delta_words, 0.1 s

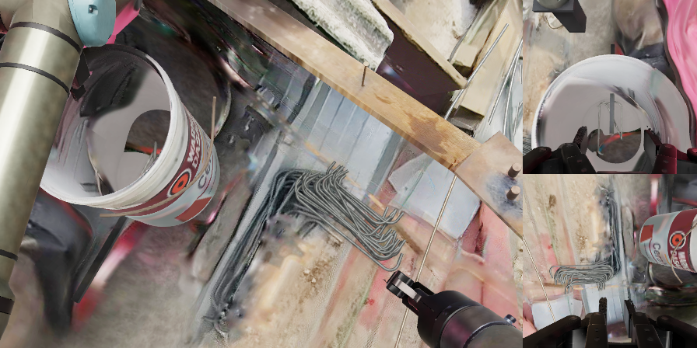R 196 814 158, -21 83 51, -77 -47 43, 21. L -317 812 477, 5 98 -20, -87 14 47, 63. Camera 1242, 0 93 37, 100 0 0

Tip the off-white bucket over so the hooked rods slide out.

R left 8 down 5 away 8 tipleft 2 close 1 L left 11 down 7 away 10 tipnear 1 close 1
